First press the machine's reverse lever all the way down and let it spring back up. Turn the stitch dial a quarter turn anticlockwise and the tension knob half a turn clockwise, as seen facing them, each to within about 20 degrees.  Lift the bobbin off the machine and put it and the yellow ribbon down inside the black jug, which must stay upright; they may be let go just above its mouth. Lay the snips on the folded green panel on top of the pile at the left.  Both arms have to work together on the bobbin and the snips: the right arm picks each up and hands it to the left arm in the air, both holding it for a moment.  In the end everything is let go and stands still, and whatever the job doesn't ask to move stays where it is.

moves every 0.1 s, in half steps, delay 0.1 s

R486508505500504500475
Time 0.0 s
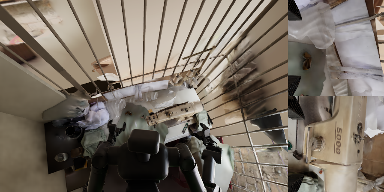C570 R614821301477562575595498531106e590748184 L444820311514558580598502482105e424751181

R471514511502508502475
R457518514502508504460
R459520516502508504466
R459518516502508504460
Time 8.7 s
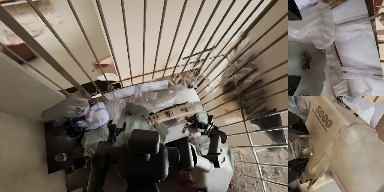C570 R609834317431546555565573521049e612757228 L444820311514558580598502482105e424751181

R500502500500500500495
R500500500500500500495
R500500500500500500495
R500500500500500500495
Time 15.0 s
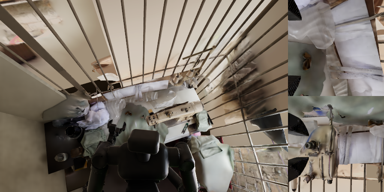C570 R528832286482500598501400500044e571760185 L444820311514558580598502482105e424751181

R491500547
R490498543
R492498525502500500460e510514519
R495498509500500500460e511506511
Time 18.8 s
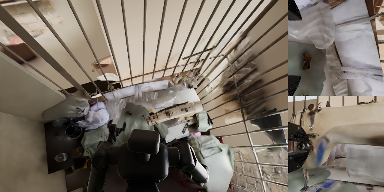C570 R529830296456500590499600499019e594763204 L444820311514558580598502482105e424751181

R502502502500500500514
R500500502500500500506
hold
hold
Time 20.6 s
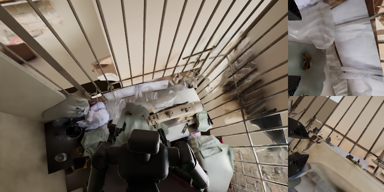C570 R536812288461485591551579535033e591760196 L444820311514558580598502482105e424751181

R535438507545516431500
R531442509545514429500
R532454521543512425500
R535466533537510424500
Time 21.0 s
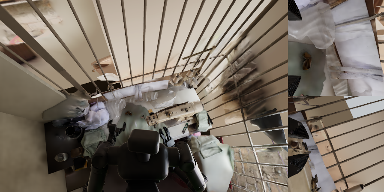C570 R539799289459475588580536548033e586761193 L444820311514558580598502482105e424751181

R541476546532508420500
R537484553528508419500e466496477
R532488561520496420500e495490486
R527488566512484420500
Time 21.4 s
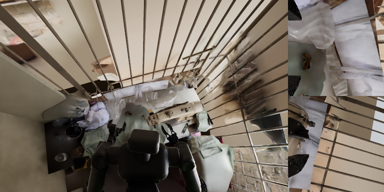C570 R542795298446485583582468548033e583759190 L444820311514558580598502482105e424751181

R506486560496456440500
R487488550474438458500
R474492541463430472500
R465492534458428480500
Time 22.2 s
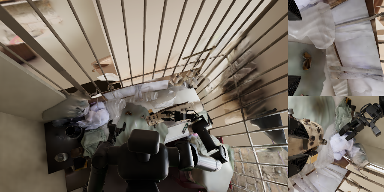C570 R538796313408539504495478598033e617749233 L444820311514558580598502482105e424751181

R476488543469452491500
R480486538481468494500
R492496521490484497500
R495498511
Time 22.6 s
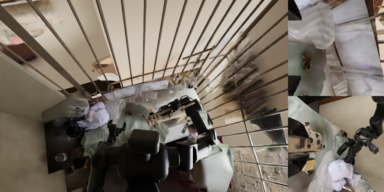C570 R534794319416542467463500593033e609756258 L444820311514558580598502482105e424751181

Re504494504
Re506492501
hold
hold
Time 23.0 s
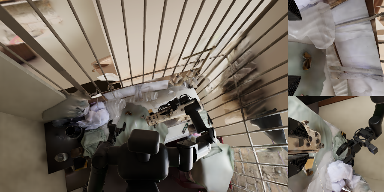C570 R534794319416542466462501593033e609755260 L444820311514558580598502482105e424751181

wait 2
R522500484505504489500
R547502465508508479500
R559506450509508473500
R555512444509508471500
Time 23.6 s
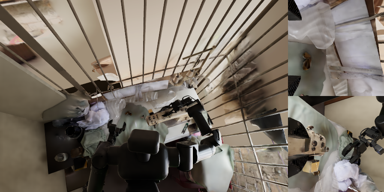C570 R540794316419551471467500594033e615750255 L444820311514558580598502482105e424751181

R528528457504504481500
R503542472499500492500
R490540485
R493532493
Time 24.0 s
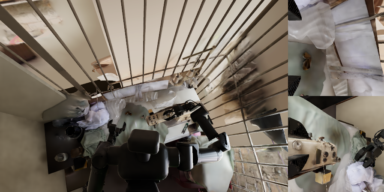C570 R545800309424561475469500595033e621743248 L444820311514558580598502482105e424751181

R496518498
R498508498
hold
hold
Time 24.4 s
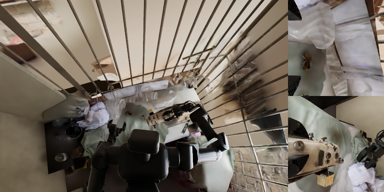C570 R544803309424561475469501595033e620745248 L444820311514558580598502482105e424751181

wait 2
R498500498500500500476
R498500498500500500476
R500500498500500500482
R500500500500500500489
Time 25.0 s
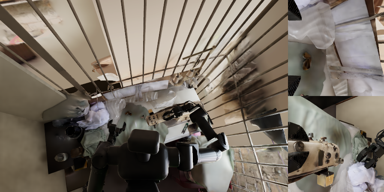C570 R544803309424560475469501595020e620744248 L444820311514558580598502482105e424750181

R500500500500500500489
R500500500500500500489
R498480500 L513486493508508499494
R494460501 L527472485514518499494
R466444503 L541464472518528498485e433452493
R436438506 L549452467524534498487e426448499
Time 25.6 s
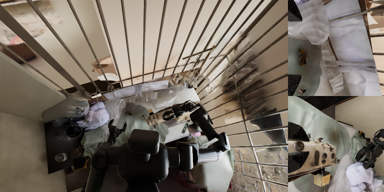C570 R543800308424560475469501595020e621743248 L447817310519553583597502476102e422748180

R402426504497508506490 L556450460528538497480
R382420504491516511490 L558448458528538495485
R397442492476534521490 L558448458528538495480
R416464486467550527490 L558446462530538497486
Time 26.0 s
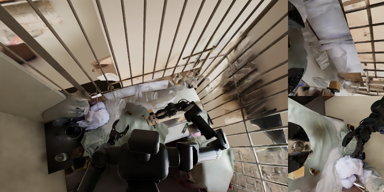C570 R523785310418554480481506598020e620744249 L460803303545532583586508450080e409739180

R437490478459556528490e493530426 L558444462530538497480
R443492476459556528490e483536413 L558442462530540497485
R443492478459558530490 L561444468530538497480
R445492477459556530490 L561444472530538497486
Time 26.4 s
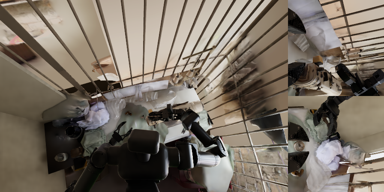C570 R510781309407536502513530595020e618749239 L471792296566515574572518433061e403739183

R445494475457556530490 L562460496522526498488
R445492477459556530490 L558480518512514499494
R456492480466544525490 L547492523504506498500
R466490483474534521490 L532494523
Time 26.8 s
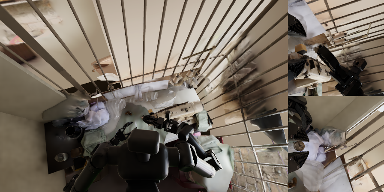C570 R499779306409521536541562567020e608757216 L484784295579503561558528424045e401745190

R483494492487518511490 L517498512
R491494493496504504490 L506498503
R500498502
hold
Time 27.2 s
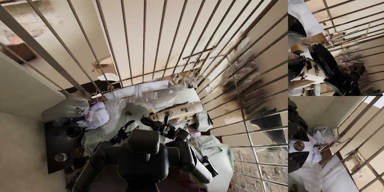C570 R496779304412518544543570557020e602759208 L487784297579503561558528423045e402749192

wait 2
L517500512
L533500525
L535496527
L532496523
L526498519
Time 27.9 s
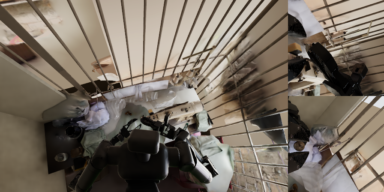C570 R496779305412518544543570557021e602759208 L493784301579503561558528423045e405753193

L522496518
L511496509502500500464
L504496504502500500464
L500500500500500500473
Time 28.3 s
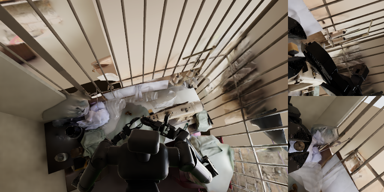C570 R496779305412518545543570557021e602759208 L496784304579503561558528424029e407756195

L502500500500500500489
L502500500500500500489
L502498498500500500489
L502500498
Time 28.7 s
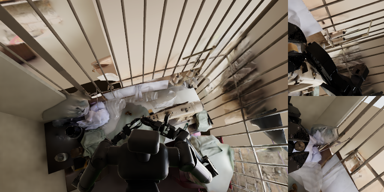C570 R496778305412518545543570557021e602759208 L496784304579503561558528424020e407757195

L500500500
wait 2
R500500500500500500520
R500500500500500500520
R500500500500500500516
R500500500500500500507
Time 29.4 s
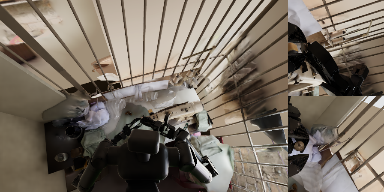C570 R496778305412518545543570557035e602759208 L496784303579503561558528424020e407757195

hold
hold
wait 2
R530498483 L476500484
R563496468500500502500 L454498466
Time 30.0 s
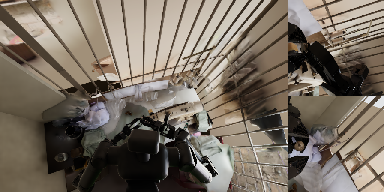C570 R497778304412518545543570557039e602757206 L496784303579502561558528424020e406755194

R597510466496520522500 L426508467490490501490
R618520472492540545500 L407514477482480500490
R626546475484554556500 L384518482476470500490
R623548482482558562500 L366522485472464501490
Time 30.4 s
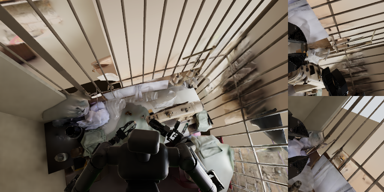C570 R517777300420497560535579550039e599746190 L480785298573507568566522428021e402743188

R619564486471560553500 L358522484470460499490
R620580490462558540500 L358522484470460499490
R612592491450550519500 L358524484468460501490
R604606494438540504500 L358524484468462501490
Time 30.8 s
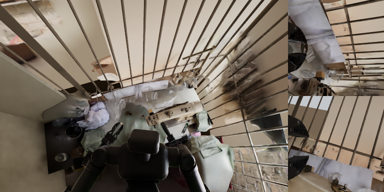C570 R542790298454492589519596518039e584742176 L451789296551522583584507446021e402725179

R594604493431530493500 L358522484468462501490
R588604495428524487500 L356522484470460501490
R586600497428522487500 L358522484470460501490
R586600499428522487500 L359526482468460501490
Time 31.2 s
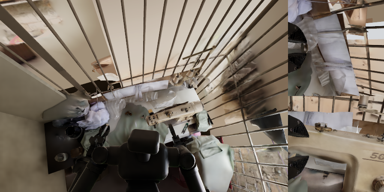C570 R563815297477542588522590462039e583737173 L421794293527542587596496472021e404711175

R585596506432520485500 L361528482470460499490
R588592511434520483500 L361534480470458499490
R598584512441504470500 L363542478470456499490
R604576516447486457500 L367546475470456499490
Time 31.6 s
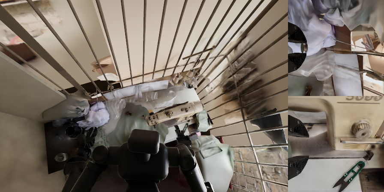C570 R579836295495580559521559422039e588744180 L396800290505558581600491500021e403704176

R598548516467462447500 L371550475470456499490
R582522516484440445500 L373554477470456499490
R575510503491434447500 L377556476472456499490
R566506495493434450500 L379556478474456499490e456548539
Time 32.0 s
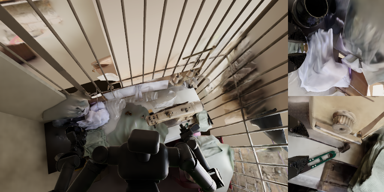C570 R600846299518590539562521424039e605748197 L366813282479577560592494539021e395707181

R547506491494448462505 L408544483480466498490e465542534
R533506489495464474505 L433530493486476499490
R515506490497482488500 L465516495492488499490
R503506492498496496500 L488504501
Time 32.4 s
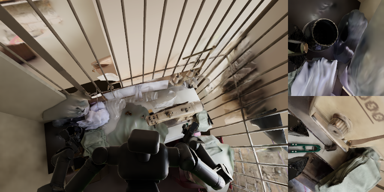C570 R608846299526586545585502447042e614741202 L350821279469585543581500559021e389714187

R500504496
hold
hold
hold
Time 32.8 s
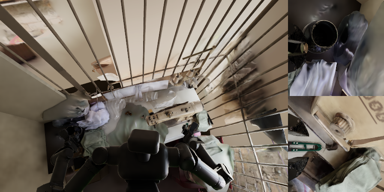C570 R608847298526586545586501449043e614740203 L349821279469585542580500560021e387715189

hold
L471508511
L442514522
L419518532
L411520535
L428530527
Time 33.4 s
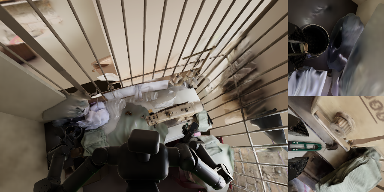C570 R608847298526586545586500449043e614740203 L337824284469585542580500559021e382717195

L451540515
L476544504
L492544501
L502528500500500500522
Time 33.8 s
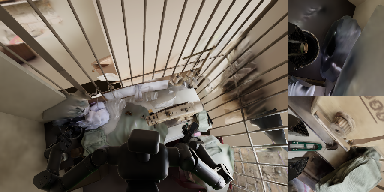C570 R609847298526586544586500449043e614740203 L328831287468585542580500560021e378721203

L502510500500500500522
L498500500500502502518
L498500500500502502508
hold
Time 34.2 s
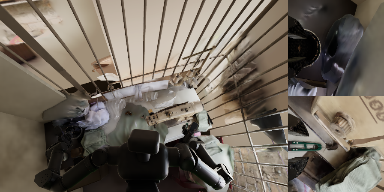C570 R609847298526586544586500449043e614740203 L328834287468585542580500559040e378722204

hold
hold
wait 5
L517472484
L533442471
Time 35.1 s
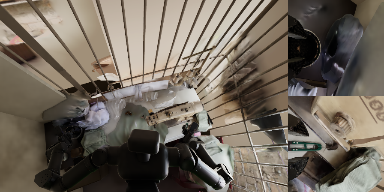C570 R609847298526586544586500449043e614740203 L328834287468585542581501559041e378722204

L576438474497492490500
L612448491496486480500
L638462510495484474500
L640474516493482473500
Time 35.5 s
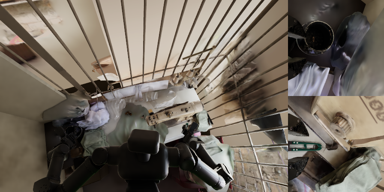C570 R609847298526586544586500449043e614740203 L346823283473589538576495565041e383717195

L645480524493484471500
L643482524495484472500e512534495
L643488528495484474500e510544499
L646492534495484472500
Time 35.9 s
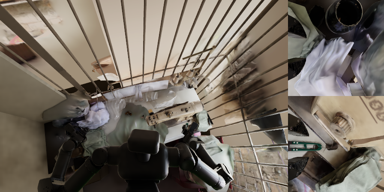C570 R609847298526586544586500449043e614740203 L371819285485594530566487574041e384719193

L643502542496488476500
L643510546496490480500
L644522554498492482500
L639530560498496484500
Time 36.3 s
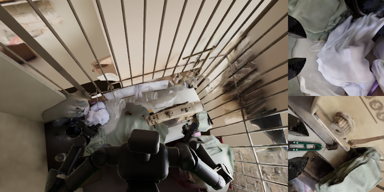C570 R609847298526586544586500449043e614740203 L399820292497597525554480582041e383729198

L631538565497500488500
L626544570499502490500
L620550574499502492505e538610597
L616554579499504494505
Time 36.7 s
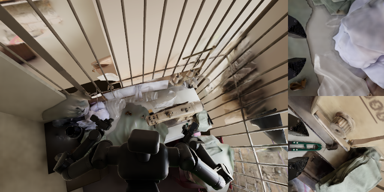C570 R609847298526586544586500449043e614740203 L424828305504597524550478584041e381745217

L619554585501504494505
L617554581
L614552577500502496500
L612550575498504496500
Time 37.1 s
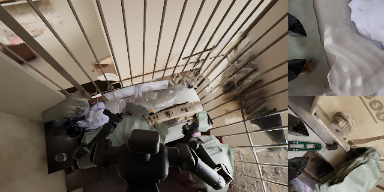C570 R609847298526586544586500449043e614740203 L449841322507597523550477583047e398768235

L586538560
L561526544
L528512523
L513502509
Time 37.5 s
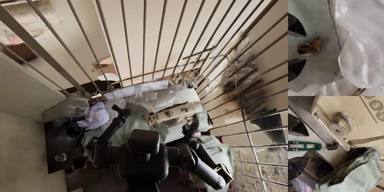C570 R609847298526586544586500449043e614740203 L464849332508597522551477583047e412776247

L502498502
hold
L502498502
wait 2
L507520505487494511500
L509542509476486524500
L517542512480488520500
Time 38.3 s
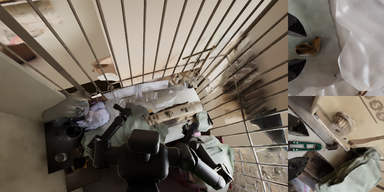C570 R609847298526586544586500449043e614740203 L464851333504598518550482584047e415777249

L511538509487494513500
L500536504493496507500
L500532500e502494520
L500518498e491494515
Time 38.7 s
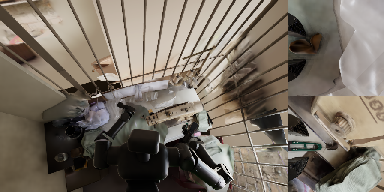C570 R609847298526586544586500449043e614740203 L466860334493599508546496589047e426779259

L496506500
hold
hold
hold
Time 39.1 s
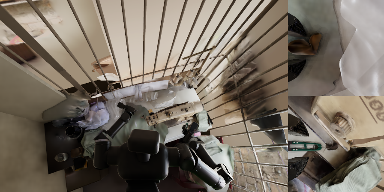C570 R609847298526586544586500449043e614740203 L466861334493599507546497589047e425778260

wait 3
L500500500500500500465
L500500500500500500465
L500500500500500500473
L500500498500500500479
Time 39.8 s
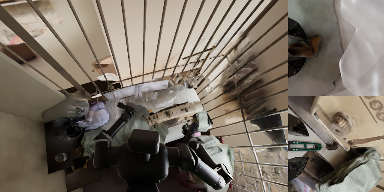C570 R609847298526586544586500449043e614740203 L466861334493599507546497589034e425778260

L500500498500500500479
L500500498500500500479
L491472493508500497490
L481444488513500493490
L459430476521500488490
L446426467527498485490
